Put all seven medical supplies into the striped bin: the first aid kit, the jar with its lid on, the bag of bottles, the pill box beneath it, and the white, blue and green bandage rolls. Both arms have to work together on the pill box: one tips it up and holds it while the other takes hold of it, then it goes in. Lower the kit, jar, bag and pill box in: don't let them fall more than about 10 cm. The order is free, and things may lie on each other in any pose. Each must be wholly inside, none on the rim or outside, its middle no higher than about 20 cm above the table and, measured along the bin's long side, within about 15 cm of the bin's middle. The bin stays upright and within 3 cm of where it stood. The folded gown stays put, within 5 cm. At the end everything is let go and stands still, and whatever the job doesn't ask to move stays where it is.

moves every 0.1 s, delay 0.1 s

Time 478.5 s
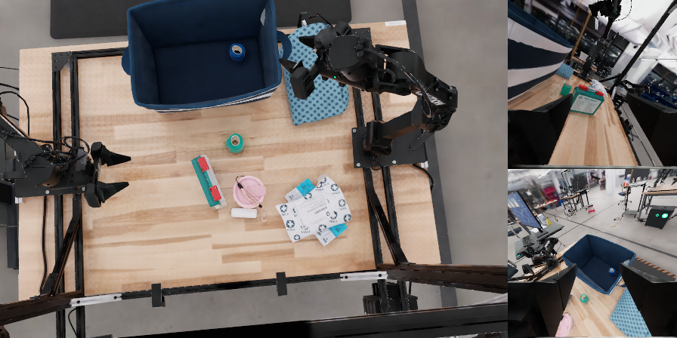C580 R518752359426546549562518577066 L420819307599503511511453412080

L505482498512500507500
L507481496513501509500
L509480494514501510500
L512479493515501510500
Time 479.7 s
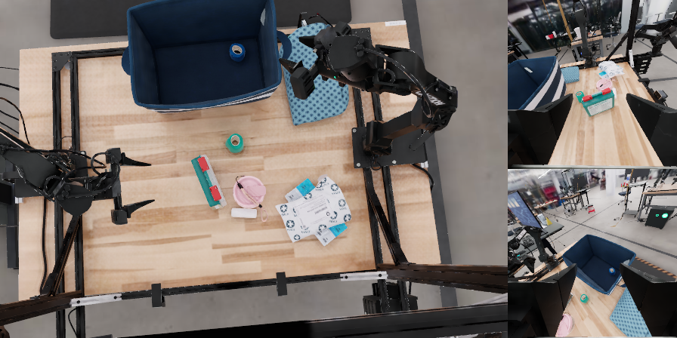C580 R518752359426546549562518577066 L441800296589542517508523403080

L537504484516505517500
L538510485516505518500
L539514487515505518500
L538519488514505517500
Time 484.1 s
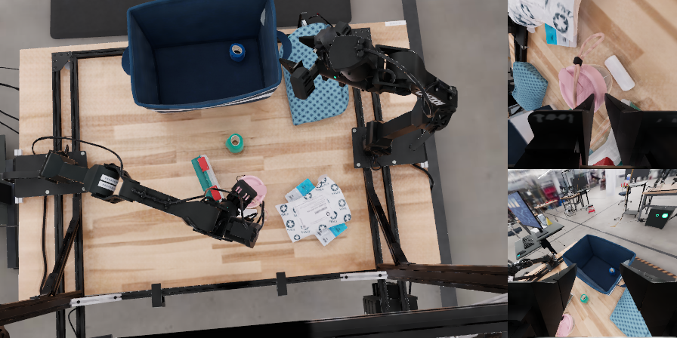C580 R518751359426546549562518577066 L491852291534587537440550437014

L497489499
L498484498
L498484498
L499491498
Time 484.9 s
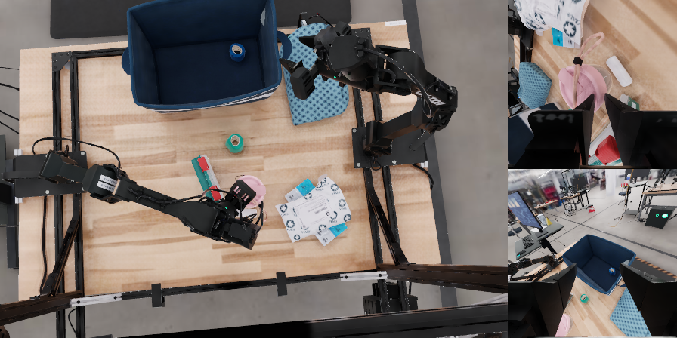C580 R518752359426546549562518577066 L490847290534587536440550438014

hold
L503490500498502498490
L511461502493507492490
L517425507488514485490
L517394512487519478490
L509383515491521474490
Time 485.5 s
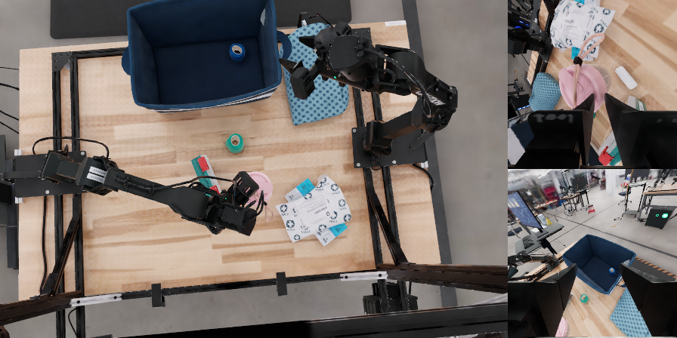C580 R518752359426546549562518577066 L495827292549584521439551439014

L499395513495519475490
L495429509498513482490
L497470503499505492490
L499495500
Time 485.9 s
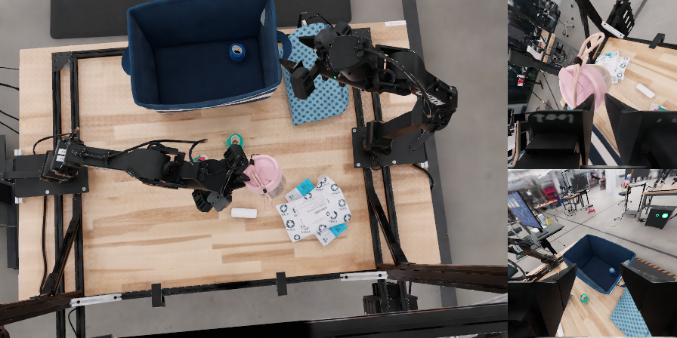C580 R518752359426546549562518577066 L497792296574567502443564448014

L500502499
hold
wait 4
L499499507501500500490
L495495524503501501490
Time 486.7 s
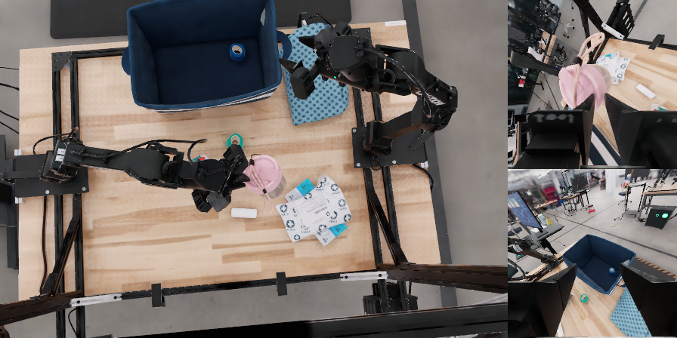C580 R518752359426546549562518577066 L497792296574567502443564448014

L490489547505501501490
L482483566507501500490
L473479576508502500490
L464478580509502500490
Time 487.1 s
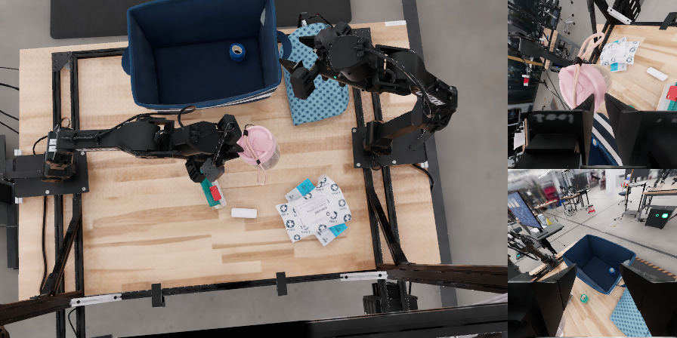C580 R518752359426546549562518577066 L492787316574567506443567453014

L457477577510502500490
L453479570510502499490
L452481559509502499490
L456484546508502499490
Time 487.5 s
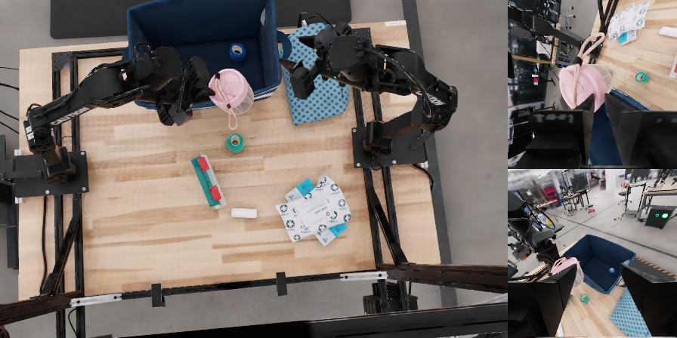C580 R518752359426546549562518577066 L474777347575566512442573463014

L465487532507501500490
L478492518504501500490
L491497506
hold
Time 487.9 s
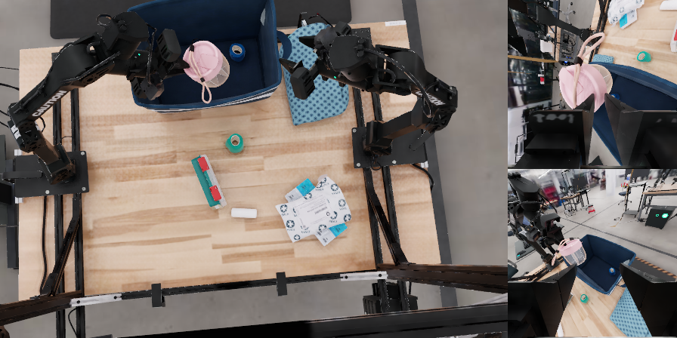C580 R518752359426546549562518577066 L462773359575564515442575469014

hold
hold
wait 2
L505505503501501501490
L517524515504503505490
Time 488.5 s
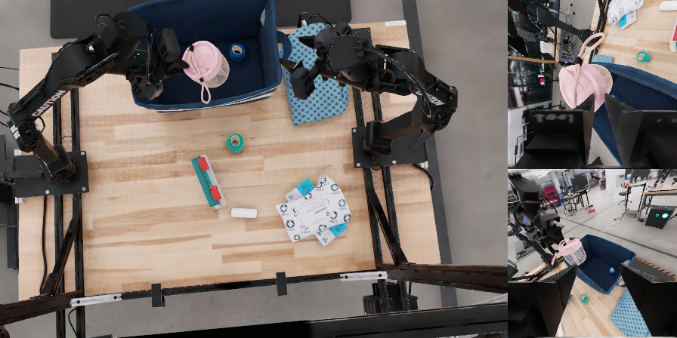C580 R518752359426546549562518577066 L462773359575564515442575469014

L531549529506506510490
L541574540508510514490
L543593545509512516490
L538604544509514517490
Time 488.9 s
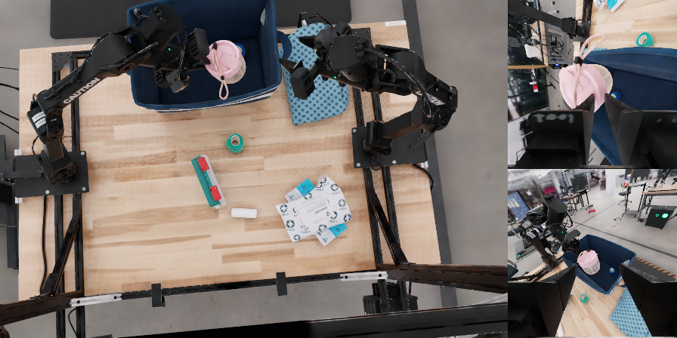C580 R518752359426546549562518577066 L475795370567573513429568482014

L528607539507515516490
L518600532505514514490
L509581523504511511490
L504551513502507507490
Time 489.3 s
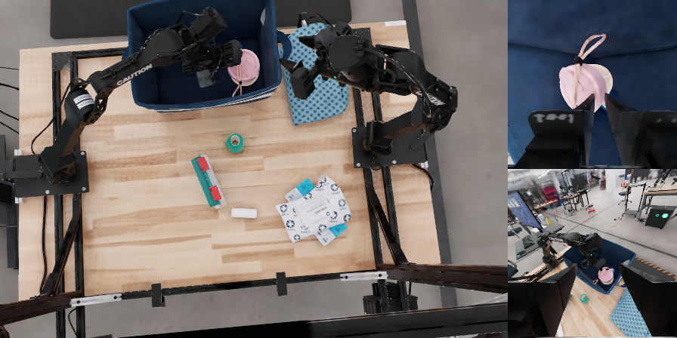C580 R518752359426546549562518577066 L484837384553585507415553503014

L501520505501503503490
L500502502
L501498500
hold
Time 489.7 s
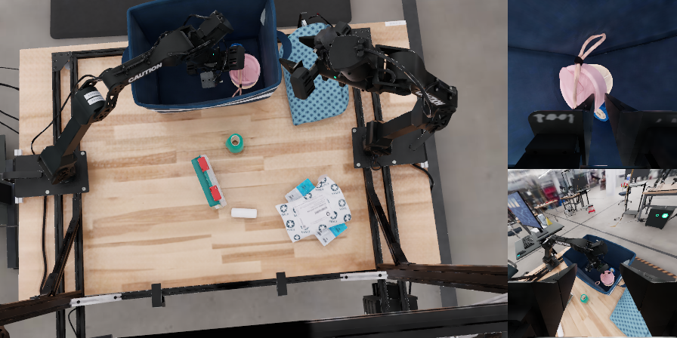C580 R518752359426546549562518577066 L485845386549587506413549508014

hold
hold
hold
L499500500500500500519
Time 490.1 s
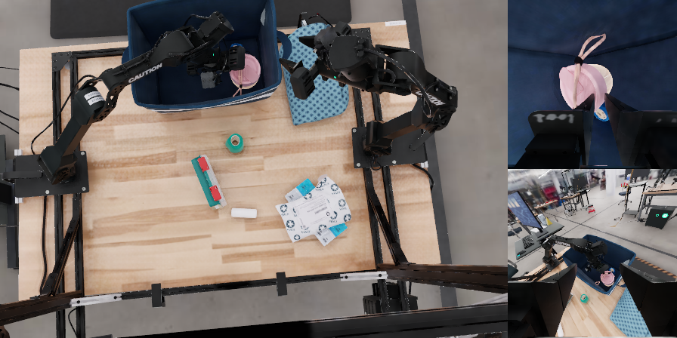C580 R518752359426546549562518577066 L485845386549587506413549508014

L499500501500500500519
L500500500500500500516
hold
L500502499
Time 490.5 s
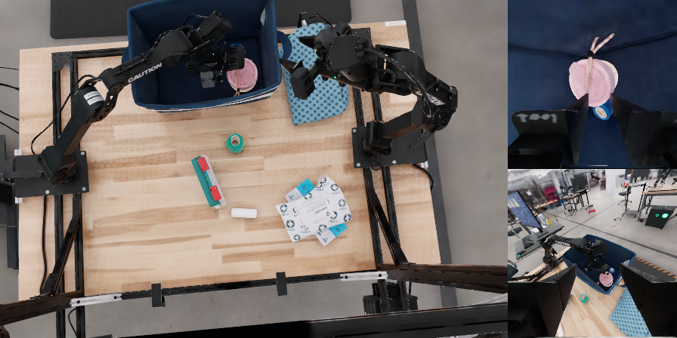C580 R518751359426546549562518577066 L485845386550587506413549508031

hold
hold
L498495500
L496489499
L497491499
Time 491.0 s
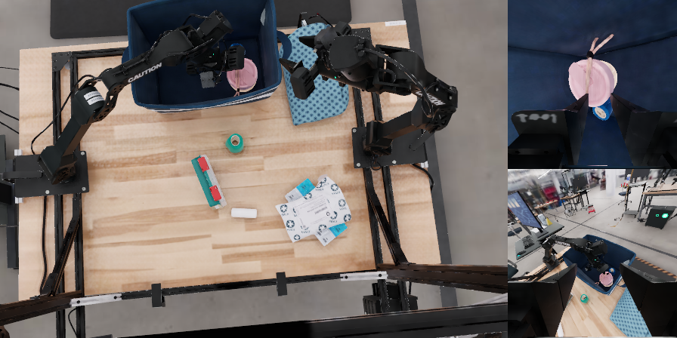C580 R518751359426546549562518577066 L484844386549587506413549508031

L498491499500500499540
L496491500500500500540
L497492500500500500533
L500496499500500500514
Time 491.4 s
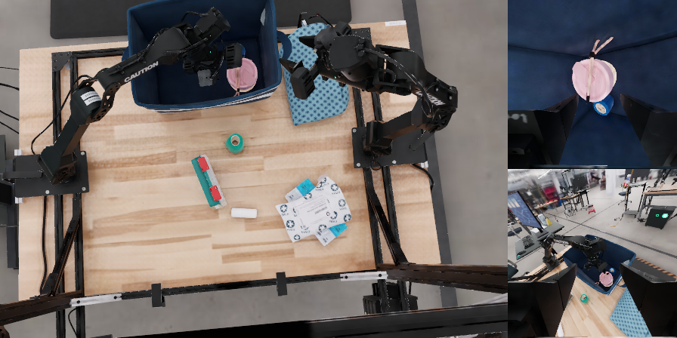C580 R518751359426546549562518577066 L483841386549587506413549507067

hold
hold
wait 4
L502485494499500496500
L507445477496499487500
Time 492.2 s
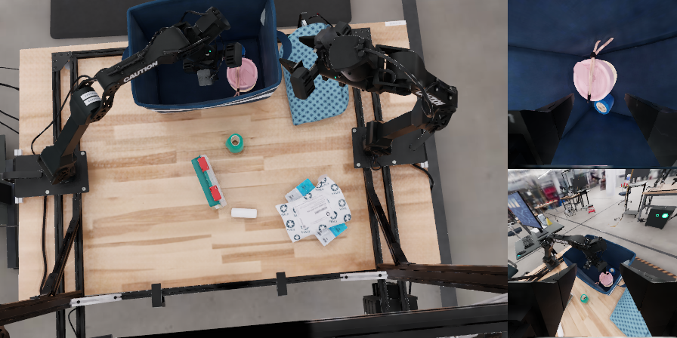C580 R518751359426546549562518577066 L483839386550587506413549507075

L507398454492500478500
L498367434488501472500
L483364424486504472500
L474387429486505477500
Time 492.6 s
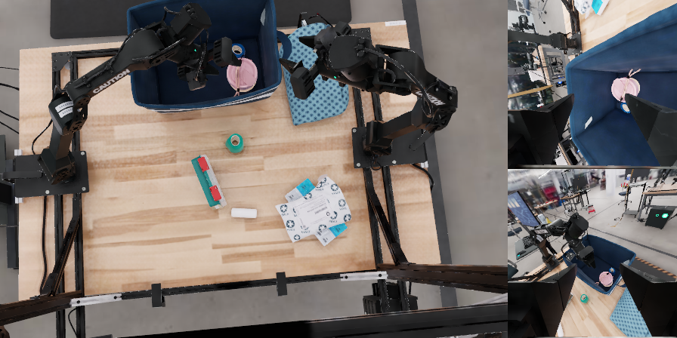C580 R518751359426546549562518577066 L484798367573568497432574500075

L477428452490505485500
L489471479496502494500
L497496496
hold
